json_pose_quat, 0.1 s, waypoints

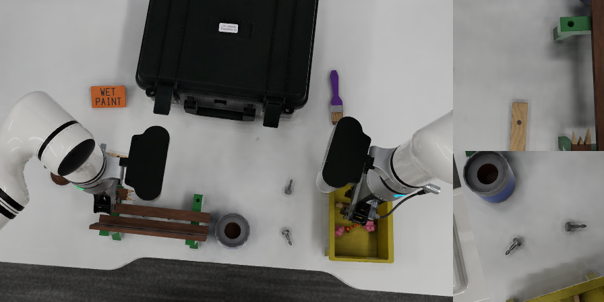R 308 -179 71, -9 14 -99, 97 -22 -12, 25. L 291 198 63, 0 0 -100, -100 0 0, 25. Camera 156 3 975, 23 2 -97, 10 -99 0
{"right": {"position": [0.308, -0.179, 0.071], "rotation": [0.084, -0.782, -0.618, -0.010], "gripper": 0.025}, "left": {"position": [0.291, 0.198, 0.063], "rotation": [0.000, 0.705, -0.709, -0.001], "gripper": 0.025}}

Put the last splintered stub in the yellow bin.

{"right": {"position": [0.308, -0.178, 0.070], "rotation": [0.084, -0.782, -0.617, -0.010]}, "left": {"position": [0.292, 0.198, 0.069], "rotation": [0.002, 0.706, -0.709, 0.000], "gripper": 0.026}}
